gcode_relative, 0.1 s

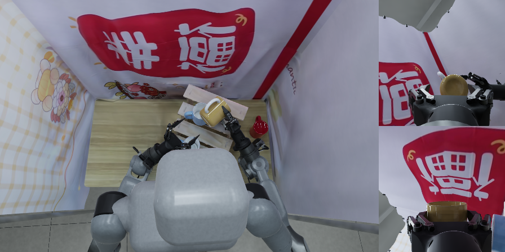R 377 -161 415, 75 50 43, 40 17 -90, 84. L 302 -43 401, 39 -76 52, -69 -62 -38, 88. Camera 23 -17 1331, 29 -2 -96, -6 -100 0

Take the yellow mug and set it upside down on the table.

T1 G91 G1 X-2.6 Y3.1 Z0.3 A5.8 B1.7 C2.9 S68.8
T2 G91 G1 X2.9 Y-8.0 Z-1.7 A-0.7 B0.0 C0.0 S89.4
